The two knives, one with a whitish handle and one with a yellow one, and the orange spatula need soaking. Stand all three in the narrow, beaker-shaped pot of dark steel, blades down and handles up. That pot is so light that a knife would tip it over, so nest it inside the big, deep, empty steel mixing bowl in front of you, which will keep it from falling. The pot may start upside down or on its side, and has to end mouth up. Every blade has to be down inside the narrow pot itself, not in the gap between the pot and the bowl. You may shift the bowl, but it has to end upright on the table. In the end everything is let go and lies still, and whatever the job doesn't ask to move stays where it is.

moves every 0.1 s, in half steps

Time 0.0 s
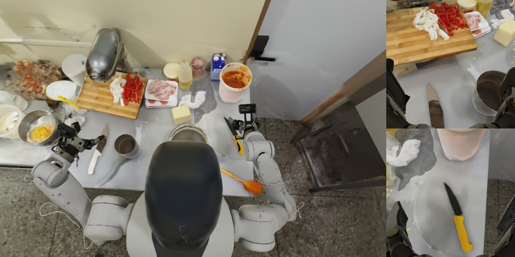C570 R559731353495555583600501506121e596743247 L386725336543525587590501456121e400747227

L508514497487502507460
L516528495475504514460
L531546492458506525460e422446463
L539558489446508530466e396422465
L545568483439512536478
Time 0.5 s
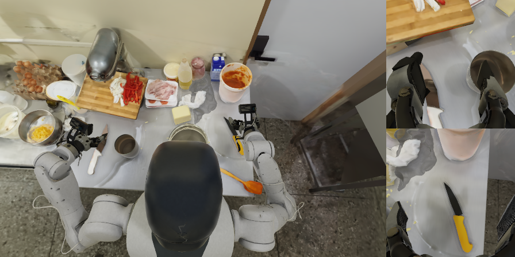C570 R559731353495555583600501506121e596743247 L392735334538559571588500453061e386737224

L545570483437514538490
L541558487448512533500e399392539
L533548490456510527500e409382546
L521540487466508522500
L513528491475506514500
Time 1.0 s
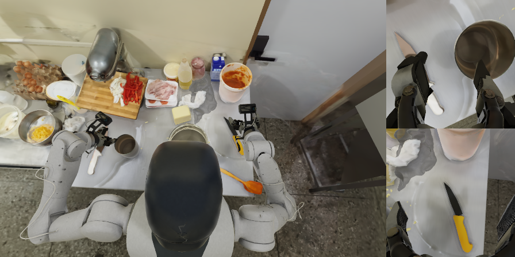C570 R559731353495555583600501506121e596743247 L400748332525589539584500446056e366715233

L508512497487502507500e477452518
L502504500e488470503
L498504498
hold
hold
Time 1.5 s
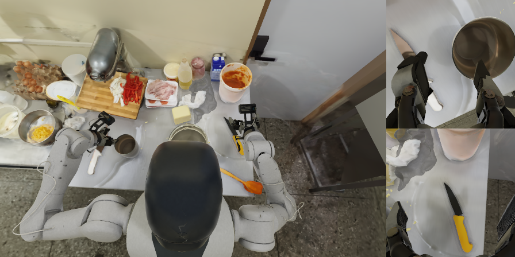C570 R559731353495555583600501506121e596743247 L401749331523591536584500446056e363709235

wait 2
L502516500
L504534500
L506548498
L506552502e490470497
L506552504e486462501
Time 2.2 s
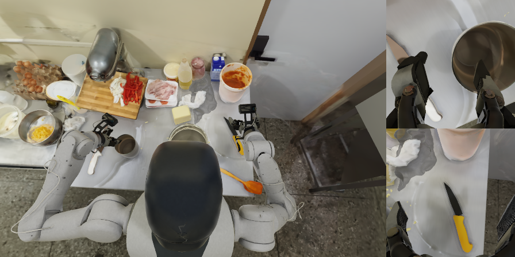C570 R559731353495555583600501506121e596743247 L402758333523590537584501446056e363708234

L502554500
L502544500
L502532502
L502516502
L500506500
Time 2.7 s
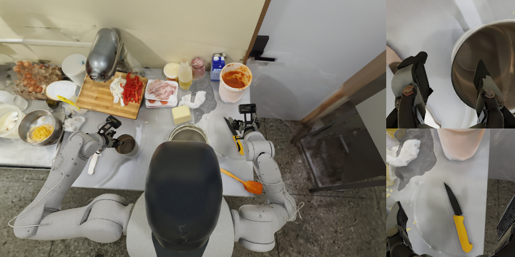C570 R559731353495555583600501506121e596743248 L403766333523591536584500446056e362705236

hold
hold
R495502486488492499460 L500500502500500500460
R492506471476486500460 L500500502500500500460
R491502455464478500460e579414523 L500500500500500500460
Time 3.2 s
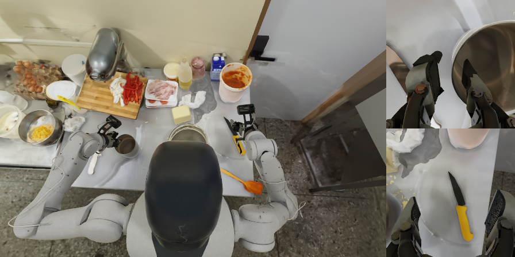C570 R555733348486565574599504514084e599739250 L403766333523591536584500446017e362705236

R486504441452470499462e615356520 L500500500500500500476
R503518426449464487474 L500500500500500500491
R506532416451460483487 L500500500500500500495
R498558406457456479500 L500474500500500500496
R499576402466454474500 L500450500
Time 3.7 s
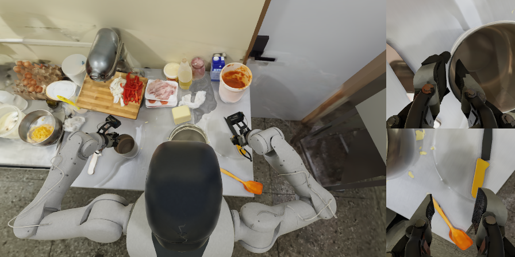C570 R551743326475591532588507548052e617711252 L403763333523591535584500446006e361704237

R493592399472454470500 L510408505
R491596401478454470500 L518382505502502500496
R490598403482454473500 L543372511506508502496
R490598403484454473500 L565376512506510504496e483410549
R490584415486460477500 L590392510505512508496e488376563
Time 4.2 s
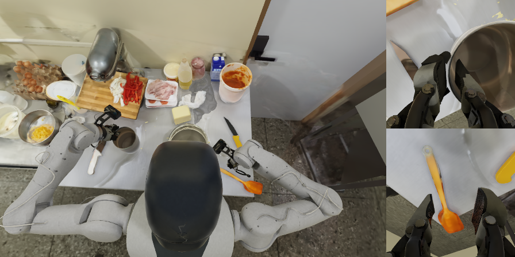C570 R549766304490599510565499576052e618706252 L411738333524591534583500444006e359695243

R489570427487466481500 L602406511505514510496
R491548451493476487500 L612422506503516510496
R492534463495482492500 L616426510505516510496
R495516484496492496500 L622440506503516508496
R496504494 L626452502502514504496
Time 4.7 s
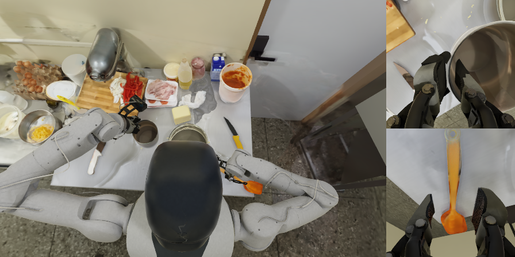C570 R547777292499600502549499587052e617706257 L443717335523591534575506434006e368656262

L632472499500514502496
Re504482506 L636484497500514500496
Re503478508 L635502493498512498496
L635510493498512496496
L617514492498510496496
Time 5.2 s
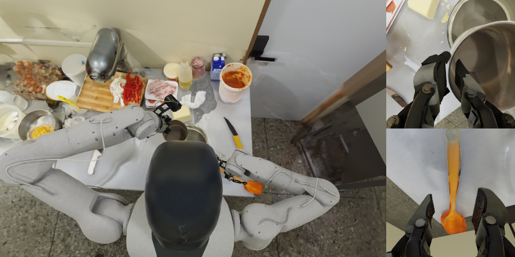C570 R547777292499600502549499587052e617704258 L477716334528591531568504427006e388640279

L601512493498508496496
L571510495498506496496
Re504476506 L550506495
Re502478506 L524502500
R504498502 L510498501
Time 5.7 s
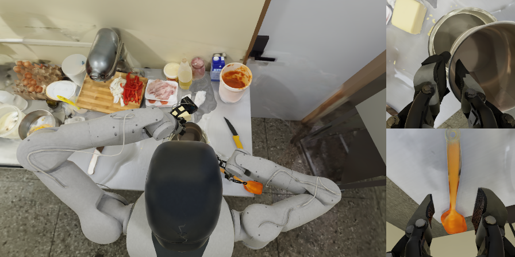C570 R547777292499600502549499587052e617702259 L490717333531591529566502425006e399638287

R500502500
hold
hold
hold
hold
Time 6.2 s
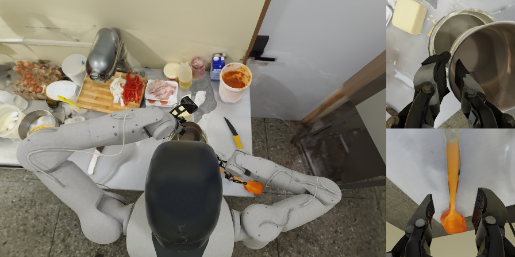C570 R547777292499600502549499587052e617702259 L490717333531591529566502425006e399638287

hold
hold
R498520500 L500524498504500504496
R498538500 L502548498508500507496
R500552496 L500580494507502511496
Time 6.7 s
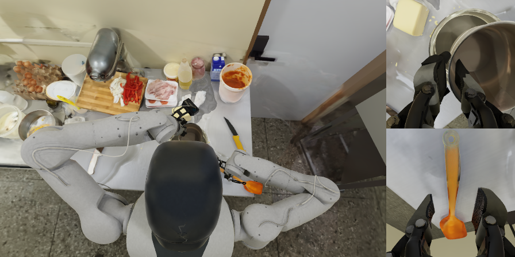C570 R547782292499600502550498587052e617703260 L491723334529590533566507425006e401639289

R498556496 L498594494507502513496
R498550496 L497596492503500508496
R498540496e495500512 L499590492502500504496
R500522498e497492512 L496586496
R502506500 L496586494
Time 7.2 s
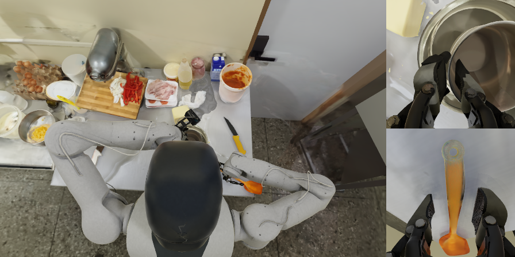C570 R547791292499600502550499587052e616705262 L491745333525590537565512425006e408646298

L494584496
L496582496
L496564498
L496548498
Re500488506 L498524500500500502520
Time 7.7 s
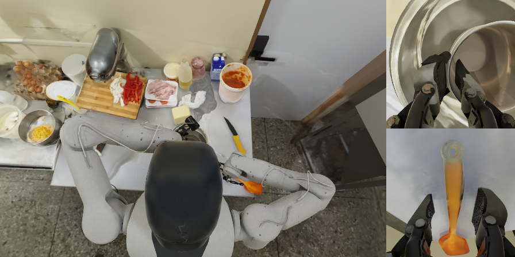C570 R547791292499600502550499587052e616704262 L491760333525590536565512425007e411654304

Re500488506 L498510500500500502520
L498502500500500502515
hold
hold
hold
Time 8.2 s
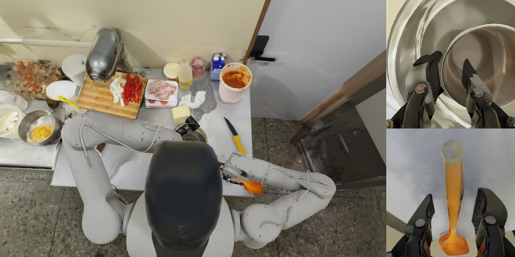C570 R547791292499600502550499587052e615703263 L491760333524590536565513425024e412655304

hold
hold
hold
hold
hold
R500500500500498500460 L500476500
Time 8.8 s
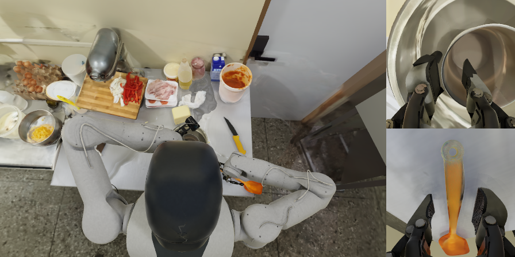C570 R547791292499600502549499587046e615703263 L491760333523591536565513425024e412654303

R500500500500498500460 L500452500
R500500500502500500461 L504410504
R500500500502500500477 L504384504
R502500500500500500477 L487372519503496492540
R502502500500500500477e500488506 L466374530503492488540
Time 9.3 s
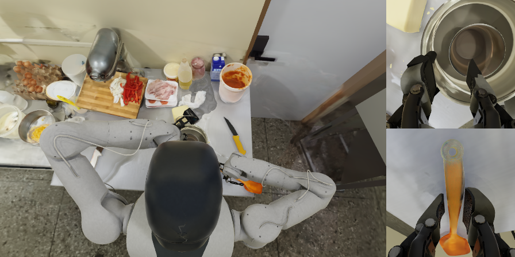C570 R546791292499600502549499587024e616702262 L488737334524591535566511426046e403645294

R502482502491500511490e509476491 L426412551501484480534
R502460506485500521490 L403448566500480474514
R496422526486502531490 L378486560498476476505
R486394535485502541490 L372496552499476478500
R477378551495502542490 L369510533499476482500
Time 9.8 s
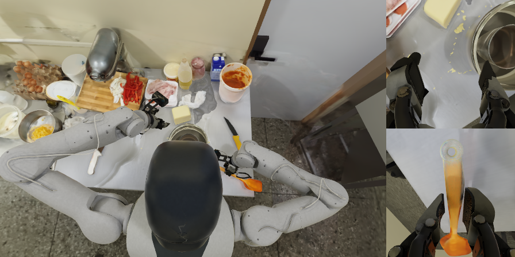C570 R542774293473595487543525587024e619696256 L462728347535585540578497438070e377653277

R472374558503504538490 L366518521499478486500
R464374556510502535490 L369528505499480492500
R462376558512504531490 L370534499498480494500
R458376555514504531490 L377538486498480496500
R456376557516502529490 L375544480498480496500
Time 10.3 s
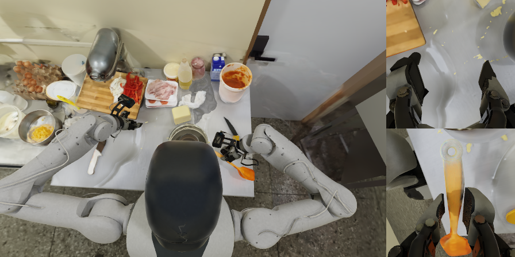C570 R534746304447585492537531587024e621691253 L431735348531584544587494451070e362671257

R452378555518502529490 L386548468498482496500
R450376555518502531490 L386552462498482498500
R446378553518504533490 L393554453498482500500
R440382552518504533490 L395556449498482500500
R431386549522504536490 L400560439496482502500
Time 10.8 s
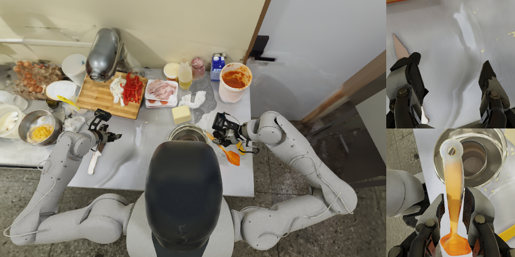C570 R519713319423564507531527591024e619688258 L400750336523585547593494464070e362703230

R425388549524506538490e488506533 L400564435494482504500e532544410
R409412540527510542490e488520527 L403566429494484504500e534526416
R393434535529512548490 L401568425494484506500
R397466513525510542490 L403566425492482505500
R407484506522510536490 L407564428494482506500
